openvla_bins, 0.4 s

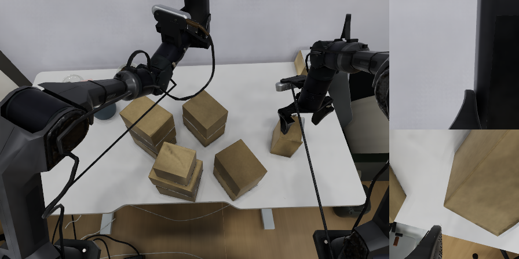R 305 -14 694, 2 70 71, 94 -25 22, 99. L 4 -291 612, 46 -82 34, 89 39 -25, 62. Camera 770, -3 -48 -88

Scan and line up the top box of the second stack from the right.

132 130 128 122 147 184 255 128 128 128 128 128 128 114
